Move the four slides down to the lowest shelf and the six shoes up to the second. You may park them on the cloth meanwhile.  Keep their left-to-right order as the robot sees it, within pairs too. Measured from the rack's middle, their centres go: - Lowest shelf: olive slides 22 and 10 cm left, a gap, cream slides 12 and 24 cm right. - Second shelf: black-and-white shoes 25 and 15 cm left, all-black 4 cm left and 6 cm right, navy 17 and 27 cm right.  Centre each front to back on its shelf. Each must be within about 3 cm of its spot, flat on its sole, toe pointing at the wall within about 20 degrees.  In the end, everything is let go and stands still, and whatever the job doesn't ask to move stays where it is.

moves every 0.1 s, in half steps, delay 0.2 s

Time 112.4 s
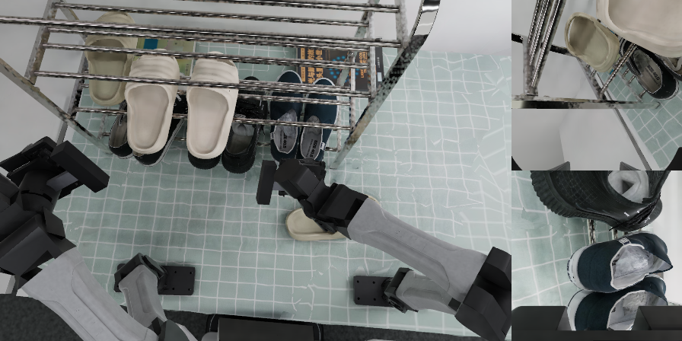C572 R531697317485571569514432572017 L398654306485551585543581460054

R500512504499500494490
R500512504499500494490
R500512504499500494490
R502512504499500494490
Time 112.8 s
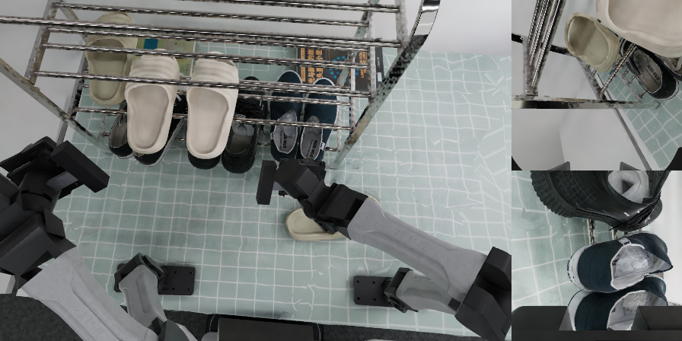C572 R531697317485571569514432572015 L398654306485551585543581460054

R500510504499500494490
R502510504499500494490
R502510504499500494490
R502510504499500494490
R500504504500500496490
R500498504503502496490
R501492506505502497490
R499486507508502498490
R499486507508502498490
R501484502509504500490
R503482496511504499490
R503482496511506499490
R507482492511506499490
R510480489509506500490
R511478486509506500490
R511478481508506498490
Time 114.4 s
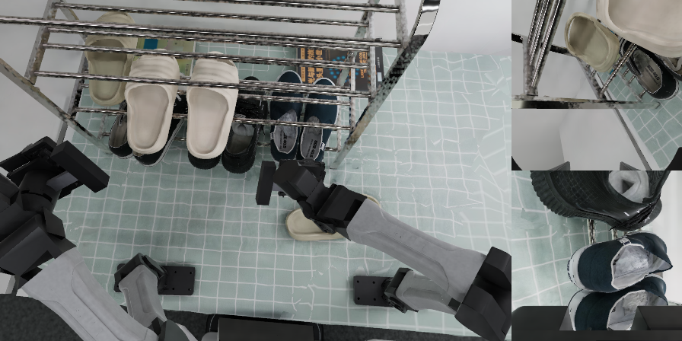C572 R531697316485570570515432572015 L398654306485551585543581460054

R512478479508506498490
R512478474507504497490
R514478473505504497490
R513478472505504497490
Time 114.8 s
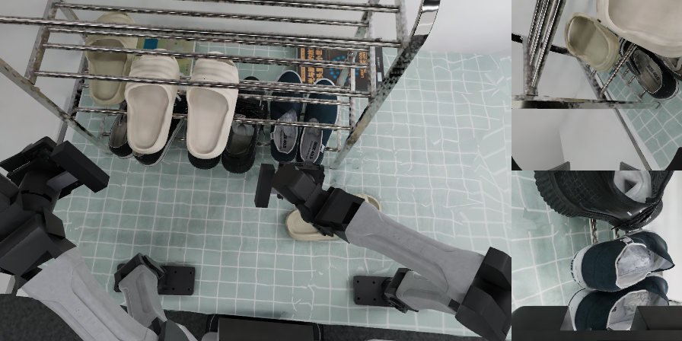C572 R531697315487570570515431571015 L398654306485551585543581460054

R514476473506504499490
R513476472506504499490
R513474472506504499490
R514474473506504499490
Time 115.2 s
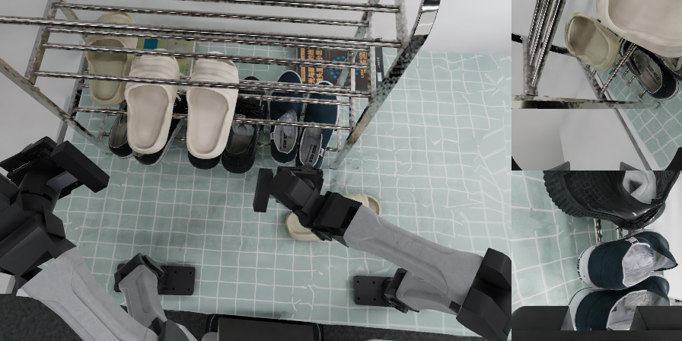C572 R531698313487570570514431571014 L398654306485551585543581460054

R514474473507504501490
R514474473507504501490
R515472475507504501490
R513472476509504500490
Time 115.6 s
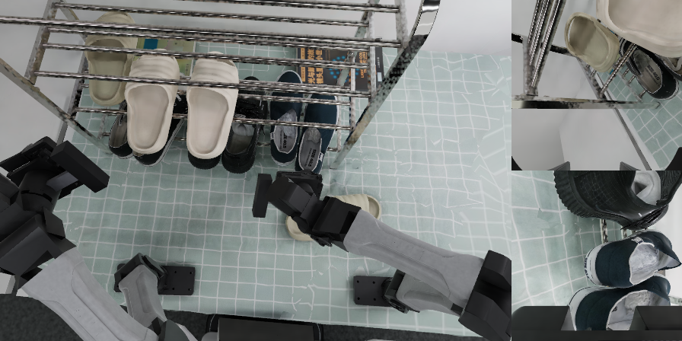C572 R530698310487570570514431571014 L398654306485551585543581460054

R513472476509504500490
R514470478509504500490
R515470480509504500490
R515470480509504500490
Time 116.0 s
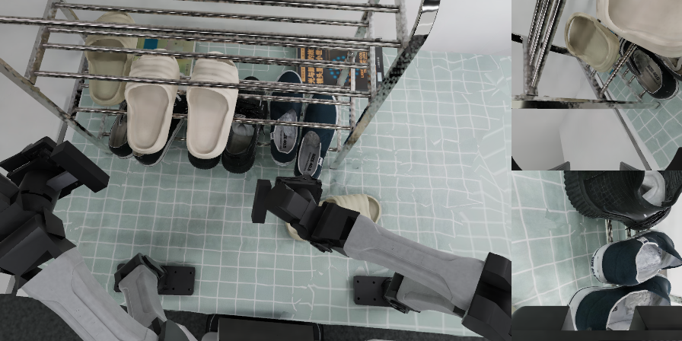C572 R530698307487570570514432572014 L398654306485551585543581460054

R516470482509504500490
R515468480509504500490
R512468479509504500490
R514468482510504502490
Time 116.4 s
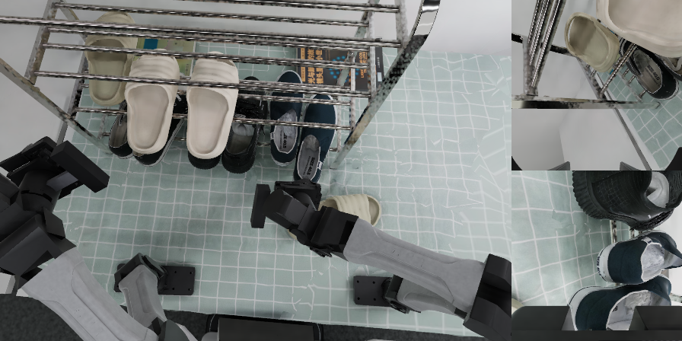C572 R529698304487571569514432572014 L398654306485551585543581460054

R508468489510502502490
R505468496509500505490
R505468497509500505490
R505468497508500503490
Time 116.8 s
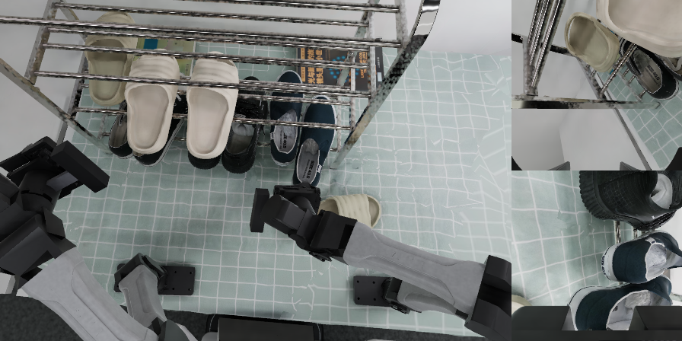C572 R529698302487571569513432572014 L398654306485551585543581460054

R505468497509500505490
R505468497508500503490
R505468497508500503490
R505468497509500505490
R505468497509500505490
R505468497509500505490
R505468497509500505490
R505468497508500503490
R504470498510500502490
R505476502509502500490
R504480505509504500490
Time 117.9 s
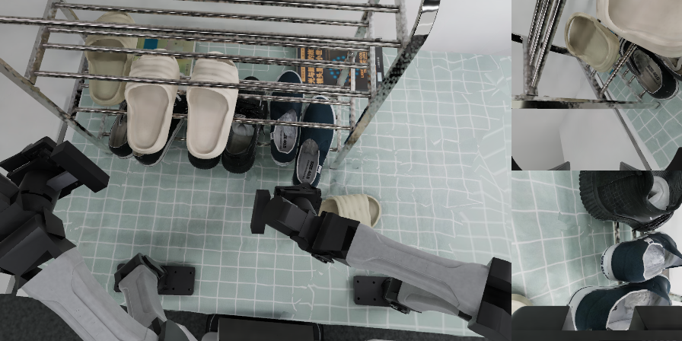C572 R529697302486571569513432572014 L398654306485551585543581460054

R507480506509504500490
R507480506509504500490
R507480506509504500490
R505480506509504500490
R507480506509504500490
R505482506507504501490
R505482506507504501490
R505482506507504501490
R505482506507504501490
R505482506507504501490
R505482506507504501490
R503486507506504499490
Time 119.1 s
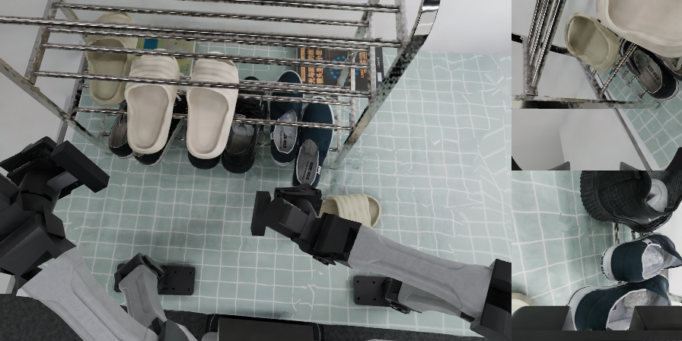C572 R529696301485570569513432572014 L398654306485551585543581460054

R503490505
R500494504
R497494504
R497494504
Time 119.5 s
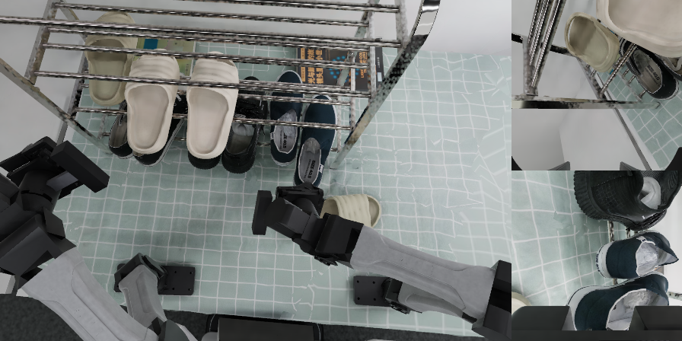C572 R530695302486569571514430570014 L398654306485551585543581460054

R497494504
R496490495503504501490
R496486486504508500490
R495474456503506501490
R493462433
R499446408499500503490
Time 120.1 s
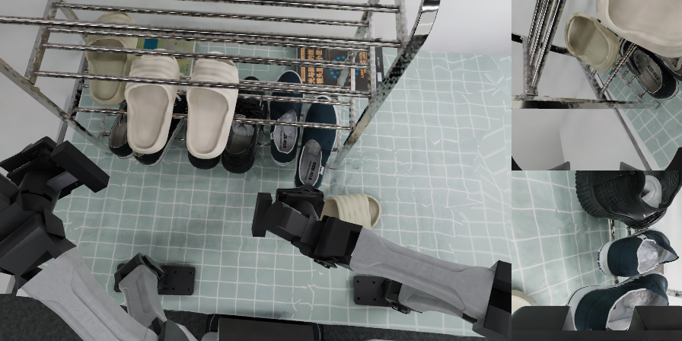C572 R530695299488569571514430570014 L398654306485551585543581460054

R507434393497498504490
R521430386493496503490
R528432385492494502490
R533436387488484494490
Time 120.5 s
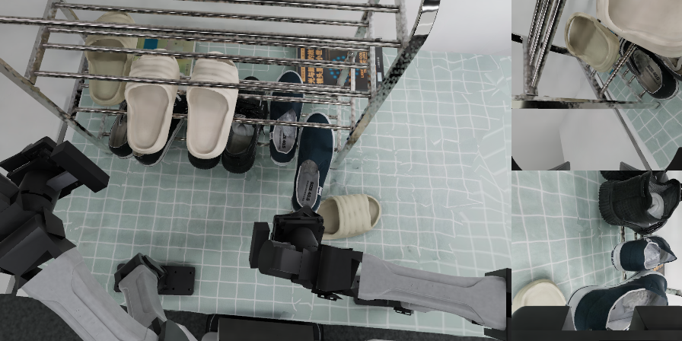C572 R527689283483570570511431572014 L398654306485551585543581460054

R534436389486476489490
R531422406495466489490
R524410420502458490490
R516404455514458491490
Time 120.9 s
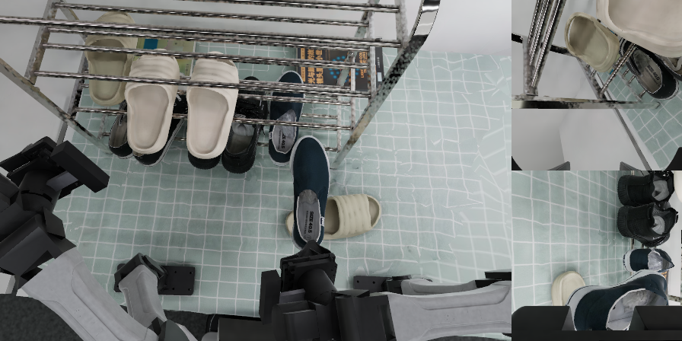C572 R528678264471572563502435576014 L398654306485551585543581460054

R509400487523460493490
R500412529527476496490
R495420555527492501490
R495452551519500498490
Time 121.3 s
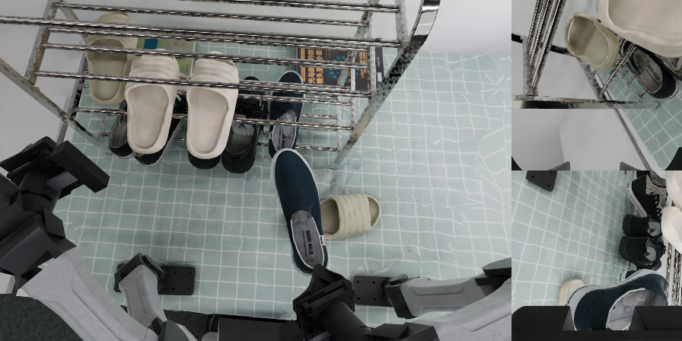C572 R528664254455570556487433573014 L398654306485551585543581460054

R496478539511504495490
R493492519506500495490
R491496509
R489496505
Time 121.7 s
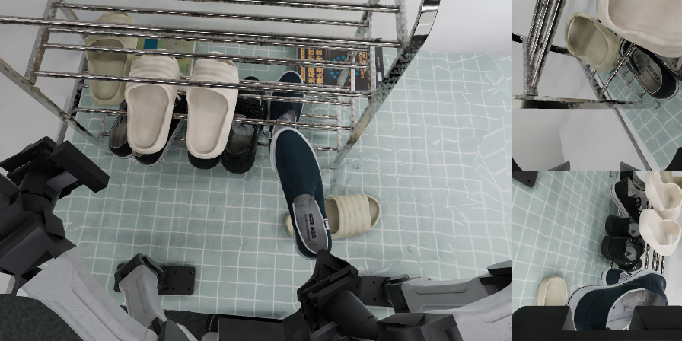C572 R529657260455566560486428568014 L398654306485551585543581460054

R489496505
R489496505
R489496505
R489496505
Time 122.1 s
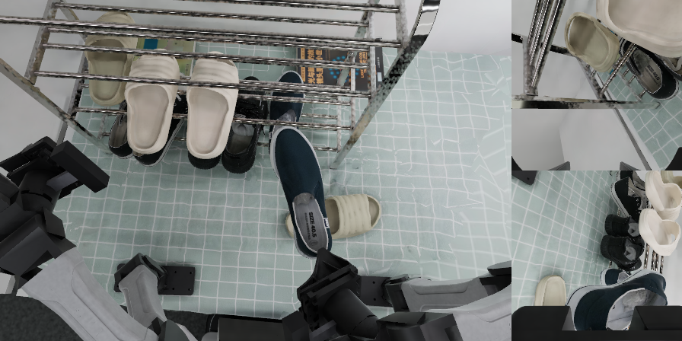C572 R529657260455566561485428567014 L398654306485551585543581460054

R490496502
R489498501
R490498498
R490498498
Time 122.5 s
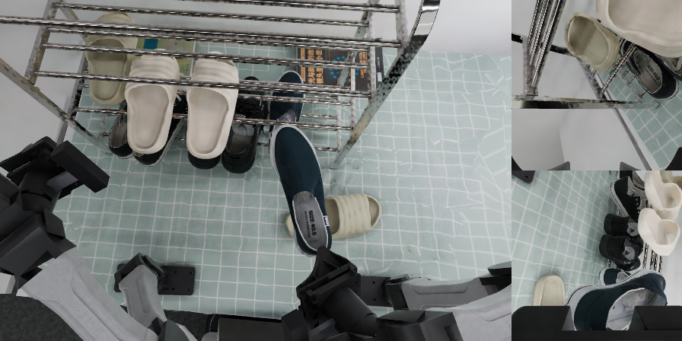C572 R529657261455565561485427567014 L398654306485551585543581460054

R491498500
R493498499
R493498499
R492498497
R492498497
R492498497
R492498497
R492498497
R493500499
R495502498
R496504500
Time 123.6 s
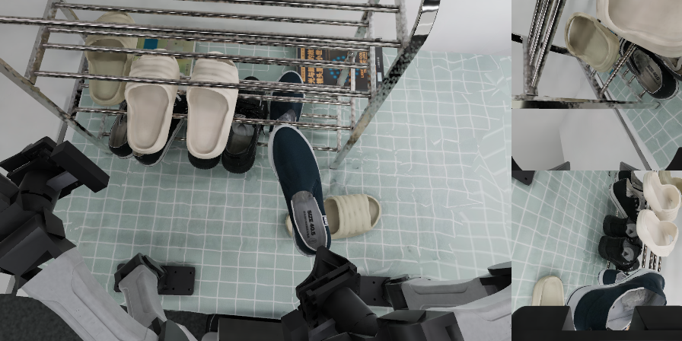C572 R528656261455565561485427567014 L398654306485551585543581460054

R497504499
R497502499
R497502499
R491502513504504503490
R484502527505508506490
R483498559509518514490
R486496582512524516490
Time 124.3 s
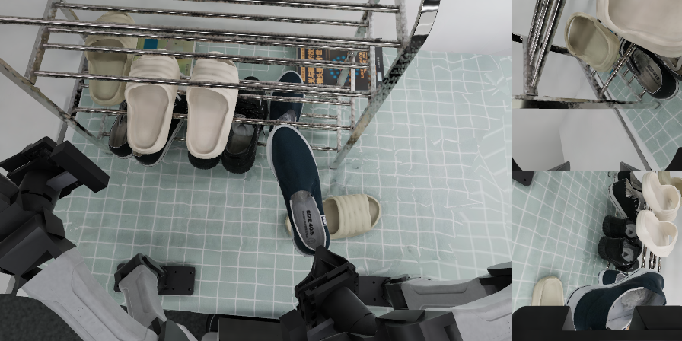C572 R527656262455565561487427567014 L398654306485551585543581460054

R487510599508526512490
R487518603505524511490
R488526605501520506490
R483538601496514502490
